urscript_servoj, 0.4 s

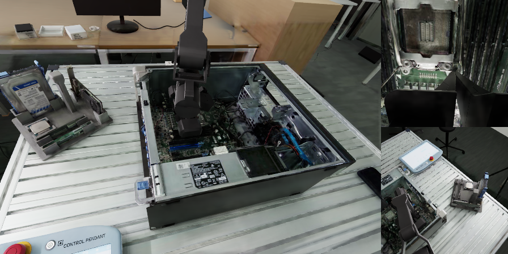R joints 28 120 89 -62 1 -105, 338 177 40, -4 -3 -100, 73 68 -5, 0. Camera 710 349 483, -63 -24 -74, -47 87 13
servoj([0.4910, 2.0989, 1.5502, -1.0734, 0.0135, -1.8308])
rq_move(255)

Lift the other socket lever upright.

servoj([0.4980, 2.1351, 1.5998, -1.0904, 0.0190, -1.8229])
